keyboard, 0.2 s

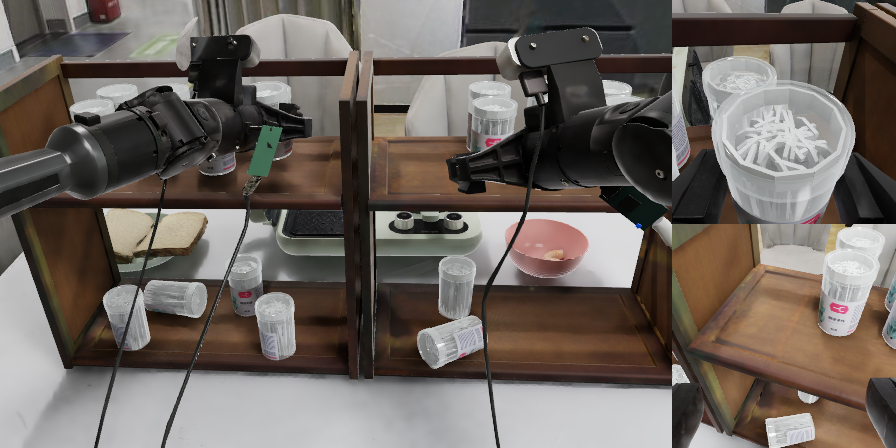R 154 249 542, -25 44 86, 96 -1 28, 83. L -89 264 700, 30 31 90, 95 -3 -30, 49. Camera 604, -2 50 86, 100 3 0

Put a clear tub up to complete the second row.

L> d4 f5 w8 q1 j1 x10
